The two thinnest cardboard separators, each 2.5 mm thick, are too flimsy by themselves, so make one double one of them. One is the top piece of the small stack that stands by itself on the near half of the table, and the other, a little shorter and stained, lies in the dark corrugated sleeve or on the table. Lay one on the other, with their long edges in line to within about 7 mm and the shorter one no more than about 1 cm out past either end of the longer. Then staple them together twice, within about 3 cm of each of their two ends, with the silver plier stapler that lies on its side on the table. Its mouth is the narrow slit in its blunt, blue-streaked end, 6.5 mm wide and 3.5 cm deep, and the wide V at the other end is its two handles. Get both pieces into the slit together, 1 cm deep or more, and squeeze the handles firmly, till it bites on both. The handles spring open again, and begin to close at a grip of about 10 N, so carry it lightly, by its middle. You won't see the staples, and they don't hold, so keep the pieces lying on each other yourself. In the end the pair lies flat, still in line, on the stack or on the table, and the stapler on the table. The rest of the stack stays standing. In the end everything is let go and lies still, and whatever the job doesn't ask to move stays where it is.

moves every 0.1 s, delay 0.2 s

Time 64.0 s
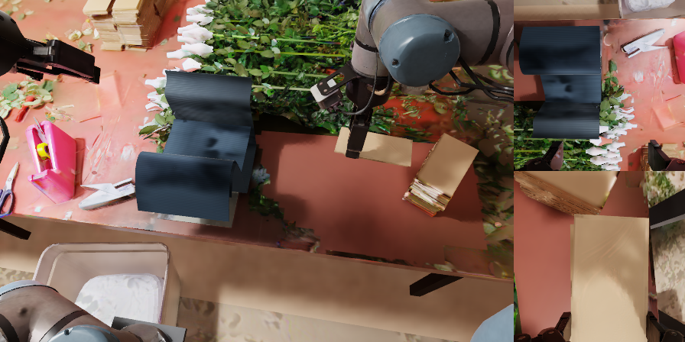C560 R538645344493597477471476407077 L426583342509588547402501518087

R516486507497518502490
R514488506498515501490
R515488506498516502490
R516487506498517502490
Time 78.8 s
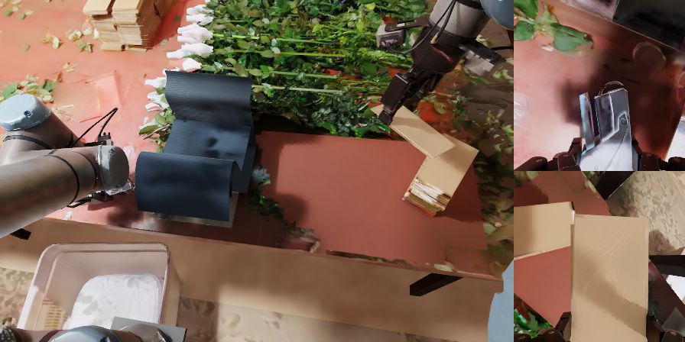C560 R555633351472594479425465444077 L389682343500600500518500402052

L501478500500508500490
L501477500500508500490
L501476500500508500490
L501476499500509500490
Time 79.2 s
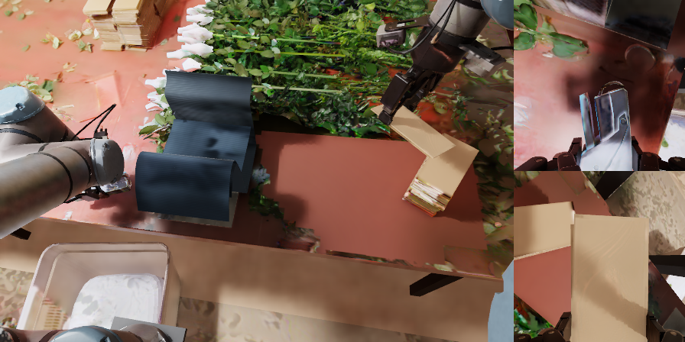C560 R555633351472594479425465444077 L389677343500600500512500401052

L501475499500509500490
L501475499500509500490
L501479500500507500490
L501479500500507500490
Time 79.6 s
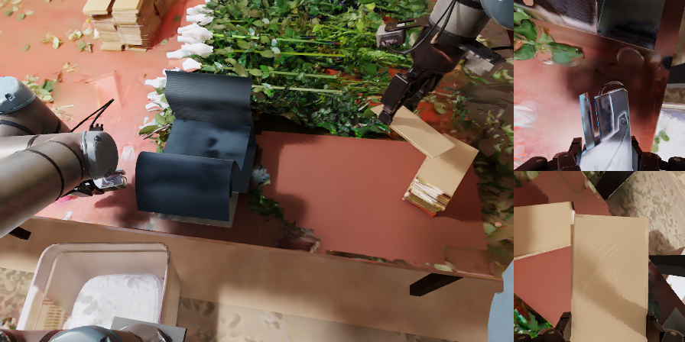C560 R555633351472594479425465444077 L390671343500600500505500400052

L501479500500507500490
L502478499500508500490
L502477499500509500490
L503476499500509500490
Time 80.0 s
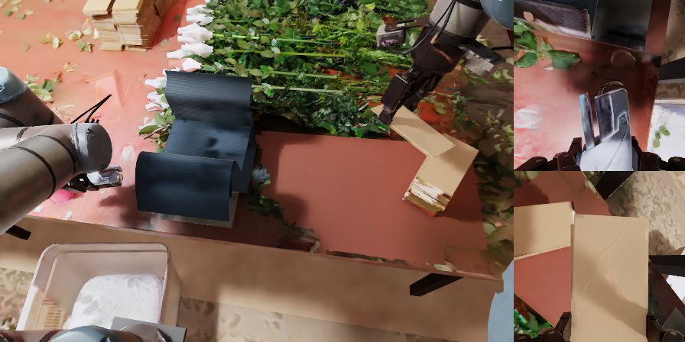C560 R555633351472594479425465444077 L390666343500600500499500400052

L503476499500509500490
L503476499500509500490
L502480499500507500490
L503480499500507500490
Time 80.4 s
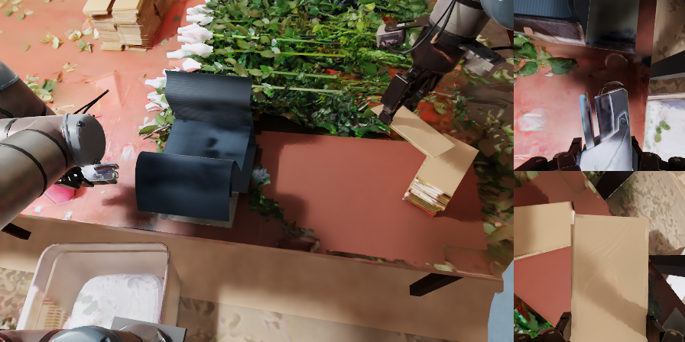C560 R555633351472594479425465444077 L390660343500600500492500400052

L504480499500507500490
L505478499500508500490
L506477498500508500490
L506477498500509500490
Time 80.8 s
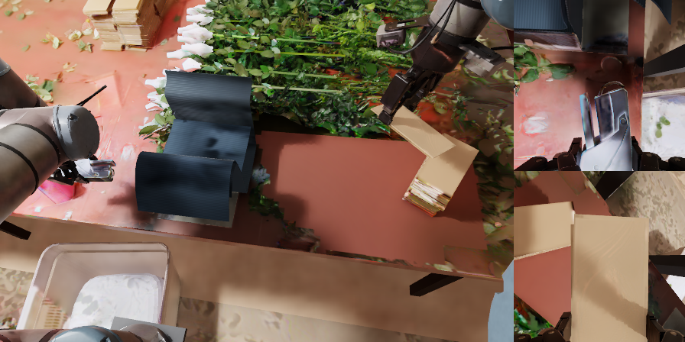C560 R555633351472594479425465444077 L391655343500600500486500401052

L506477498500509500490
L506476498500509500490
L506480499500508500490
L507481498500507500490
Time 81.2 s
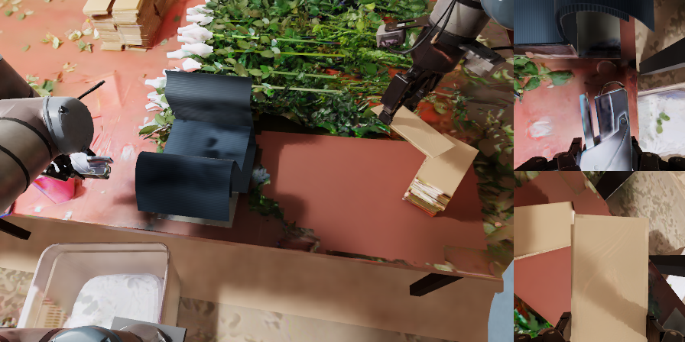C560 R555633351472594479425465444077 L392649342500600500479500402052

L509481498500507500490
L510481498500508500490
L512480498500508500490
L512479498500509500490
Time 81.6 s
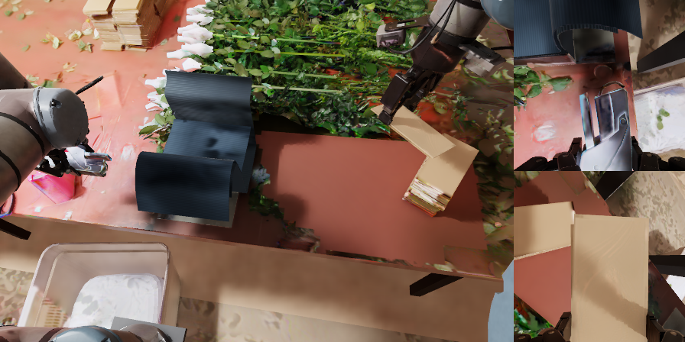C560 R555633351472594479425465444077 L394644342500600500473500404052

L513479497500509500490
L513479497500509500490
L511483498500507500490
L512484498500507500490
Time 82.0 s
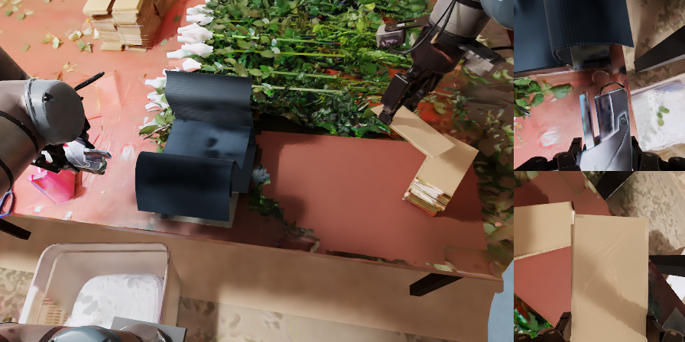C560 R555633351472594479425465444077 L397639341500600500466500406052

L514485497500507500490
L516485497500508500490
L518485497500509500490
L519485497500509500490
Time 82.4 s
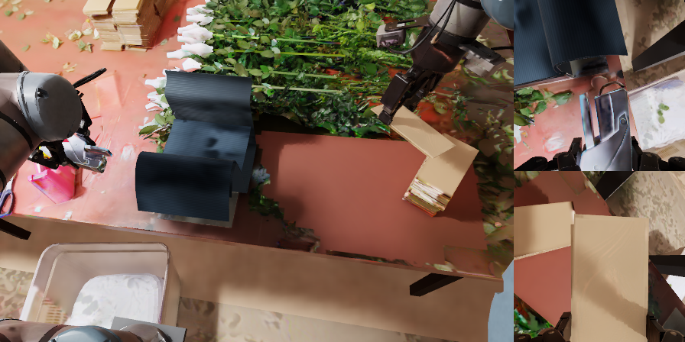C560 R555633351472594479425465444077 L400635340500600500460500408052

L519485497500509500490
L519485496500509500490
L516487497500507500490
L517489497500507500490
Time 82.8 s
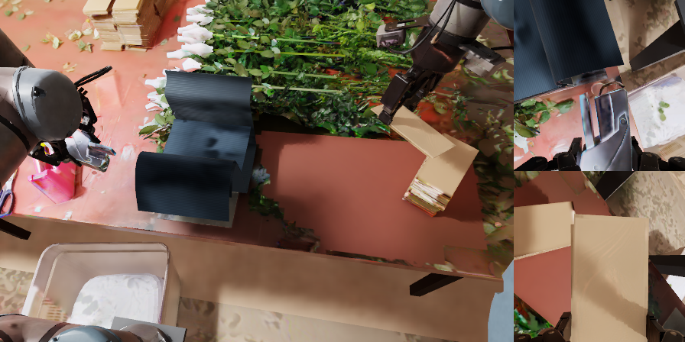C560 R555633351472594479425465444077 L404631340500600500454500411052

L518490497500507500490
L520490497500508500490
L521490497500508500490
L522490497500509500490
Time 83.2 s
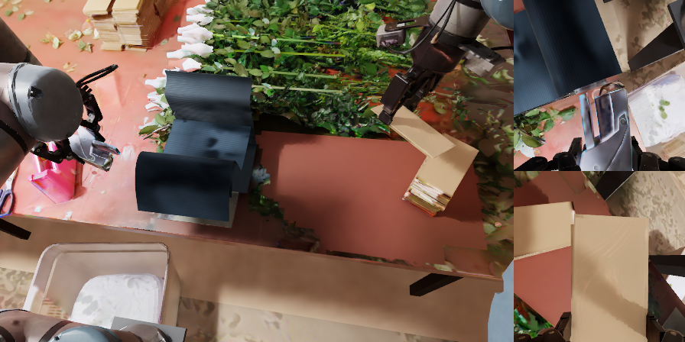C560 R555633351472594479425465444077 L408628339500600500448500414052

L522490497500509500490
L523490496500509500490
L519492497500507500490
L520493497500507500490
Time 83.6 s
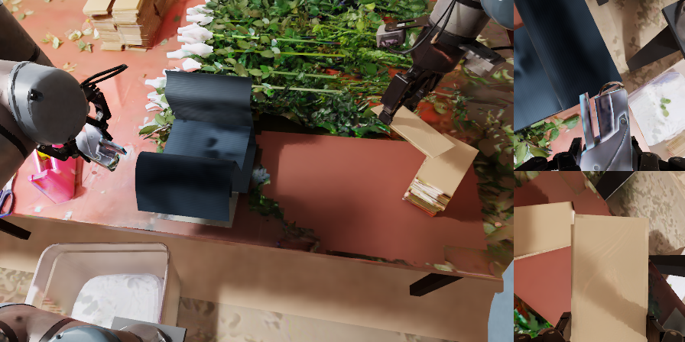C560 R555633351472594479425465444077 L413626338501600500443500418052

L520494497500507501490
L522495497500508501490
L523495497500509500490
L523495497500509500490
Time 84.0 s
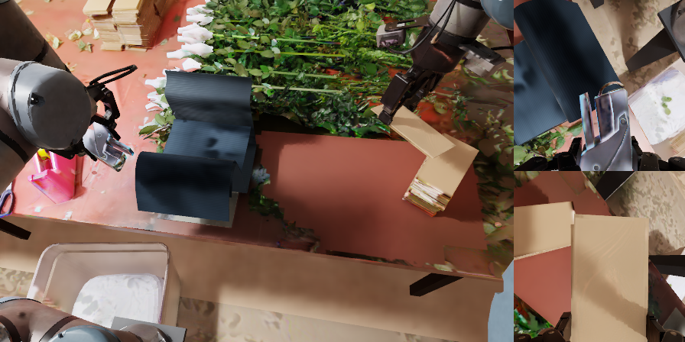C560 R555633351472594479425465444077 L418624337500600500438500422052

L524495497500509500490
L524495496500509500490
L521495497500507500490
L521496497500507500490
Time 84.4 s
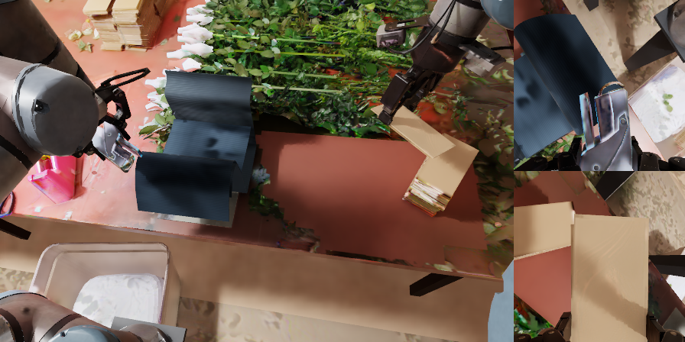C560 R555633351472594479425465444077 L424623336500600500432500427052

L521497497500507500490
L522497497500508500490
L523498497500508500490
L524498497500509500490
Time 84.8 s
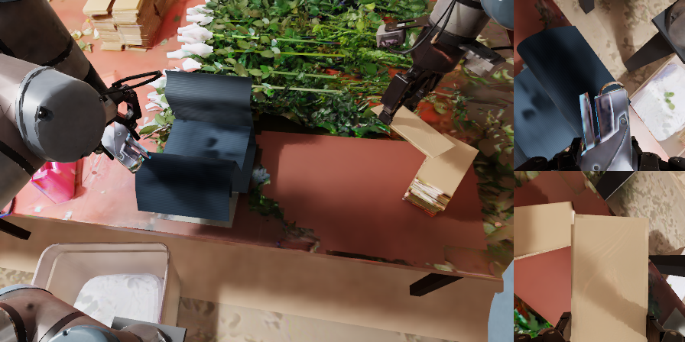C560 R555633351472594479425465444077 L429622335500600500428500431052

L525498497500509500490
L525498497500509500490
L521498497500507500490
L521498497500507500490
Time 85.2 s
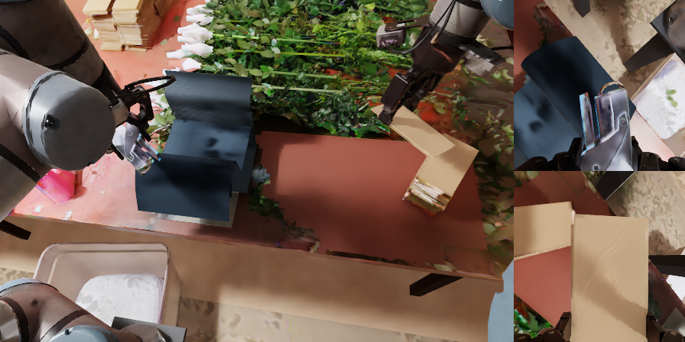C560 R555633351472594479425465444077 L434621335500600500423500436052

L522499497500507500490
L523499497500508500490
L524500497500508500490
L525500497500509500490
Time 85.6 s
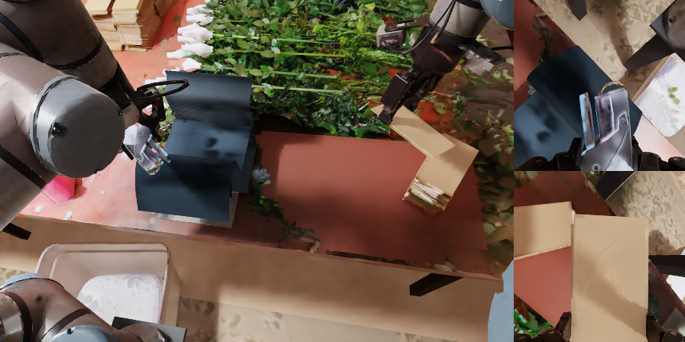C560 R555633351472594479425465444077 L439620334500600500419500441052

L525501497500509500490
L525501497500509500490
L521501498500508500490
L522501498500507500490
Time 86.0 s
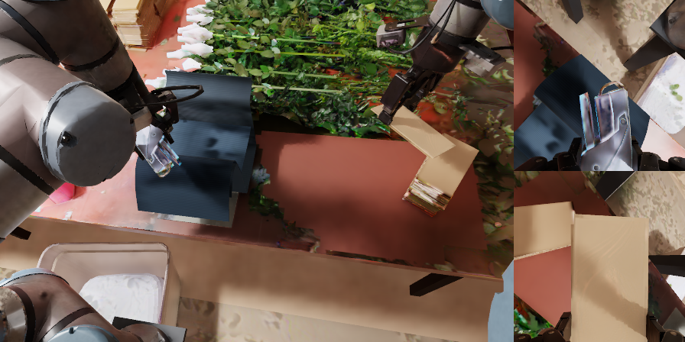C560 R555633351472594479425465444077 L445620333500600500415500447052

L522501498500507500490
L523502498500508500490
L524502497500508500490
L525503497500509500490
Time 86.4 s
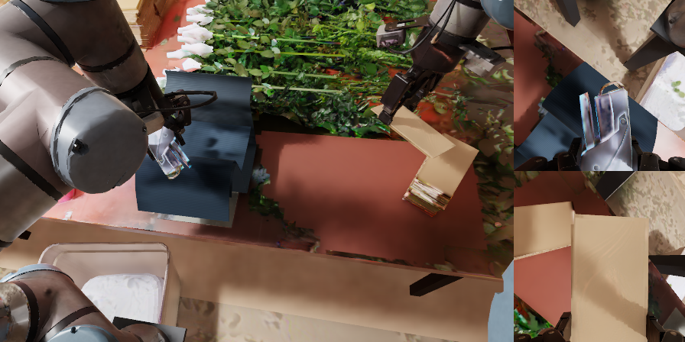C560 R555633351472594479425465444077 L450620332500600500412501452052

L525503497500509500490
L526503497500509500490
L522502498500507500490
L522503498500507500490
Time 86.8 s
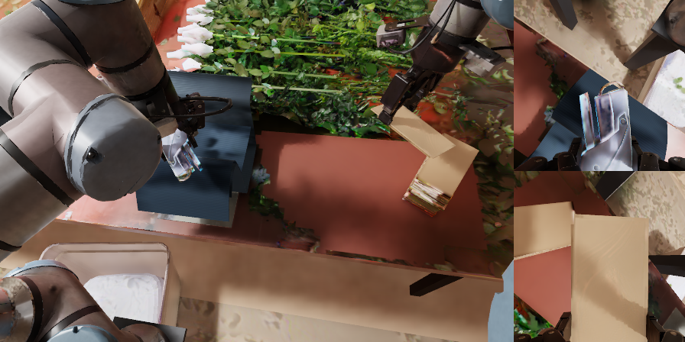C560 R555633351472594479425465444077 L456621332500600500409501459052

L522503498500507500490
L523504498500508500490
L524504498500509500490
L525505498500509500490
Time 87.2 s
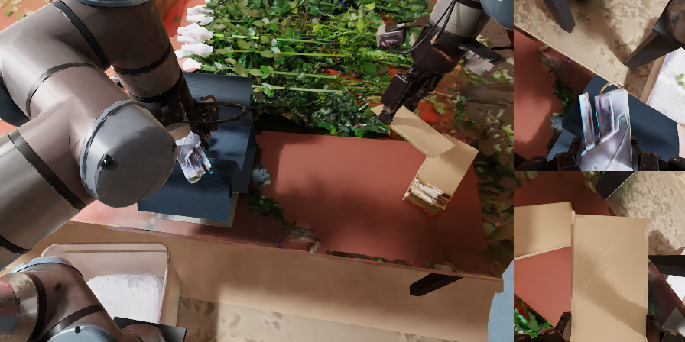C560 R555633351472594479425465444077 L461621331500600500407501464052

L525505498500509500490
L525505498500509500490
L521504498500507500490
L521505498500507500490
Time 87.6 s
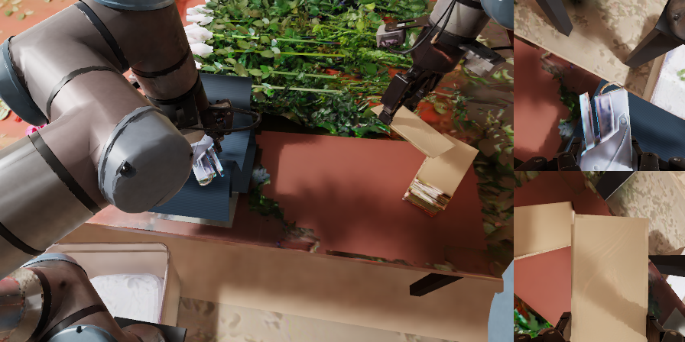C560 R555633351472594479425465444077 L467622330501600500404501471052

L522506498500507500490
L523507498500508500490
L524507498500508500490
L524507498500509501490
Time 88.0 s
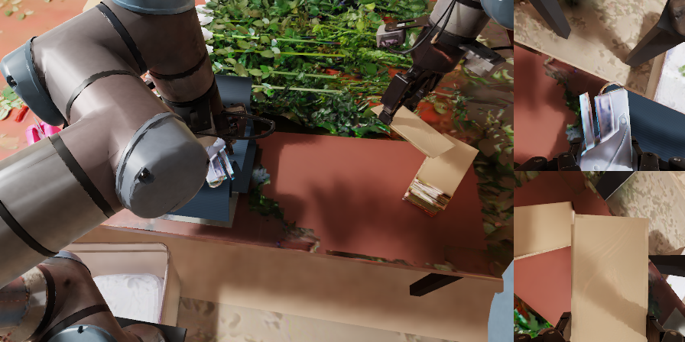C560 R555633351472594479425465444077 L472623330501600500403501477052

L525507498500509501490
L525507497500509500490
L521507498500507500490
L521507498500507500490
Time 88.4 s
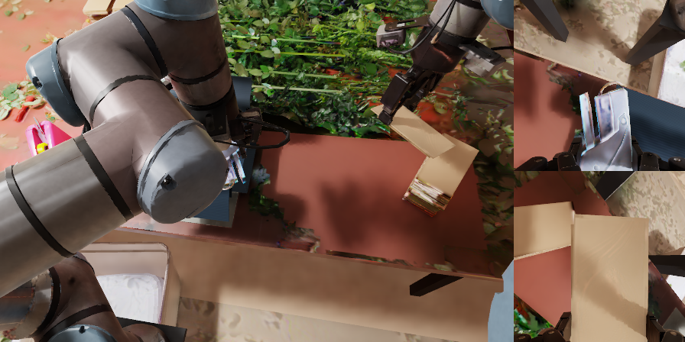C560 R555633351472594479425465444077 L477625329500600500401500484052

L521508498500507500490
L522509498500508500490
L523510498500509500490
L523510498500509500490
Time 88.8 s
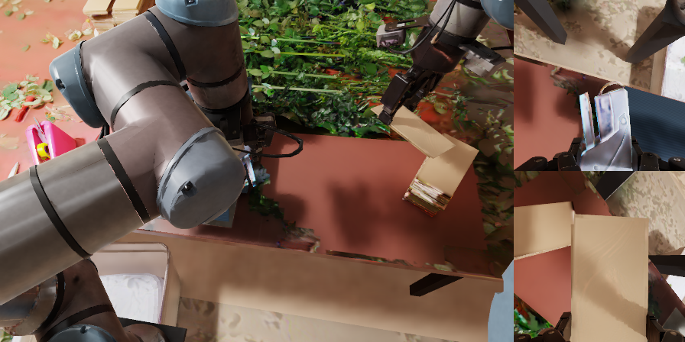C560 R555633351472594479425465444077 L482626329500600500401500490052

L523511498500509500490
L523511498500509500490
L520509498500507500490
L520510498500507500490
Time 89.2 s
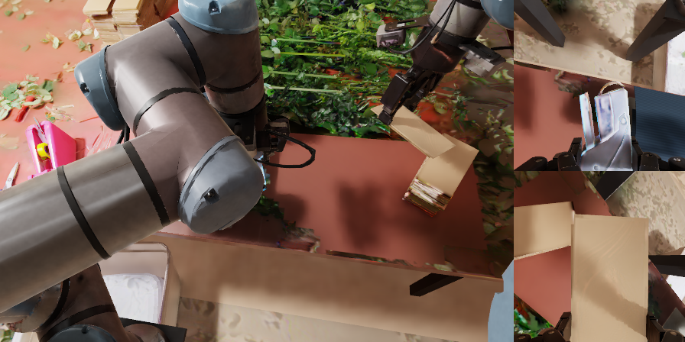C560 R555633351472594479425465444077 L488629328500600500400500497052

L520511499500507500490
L521512499500508500490
L521513499500508500490
L522514498500509500490
